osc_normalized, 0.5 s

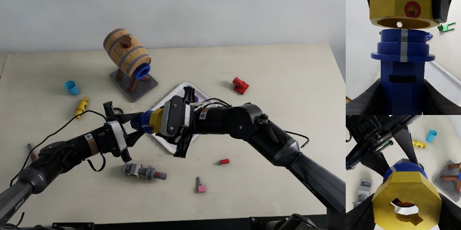R 263 15 287, 29 71 -64, 95 -17 24, 62. L 285 76 236, 50 -82 -28, -74 -25 -62, 41. Camera 2 -4 857, 44 -1 -90, -3 -100 0

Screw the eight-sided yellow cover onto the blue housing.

[-0.007, 0.024, -0.016, 0.010, 0.011, 0.019, 0.02, 0.000, 0.000, 0.000, 0.000, 0.000, 0.000, 0.44]
